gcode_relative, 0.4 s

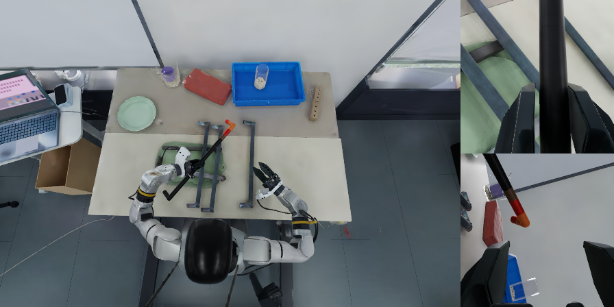R 291 -149 189, 69 71 12, 9 -25 96, 54. L 315 79 135, 45 -72 -54, -62 -68 38, 19. Camera 74 -50 1030, 30 1 -95, 5 -100 0

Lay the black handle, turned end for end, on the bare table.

T1 G91 G1 X-7.1 Y17.0 Z21.6 A-16.6 B-19.3 C15.3 S55.4
T2 G91 G1 X-18.8 Y-49.8 Z38.3 A-13.3 B4.8 C-17.7 S0.0
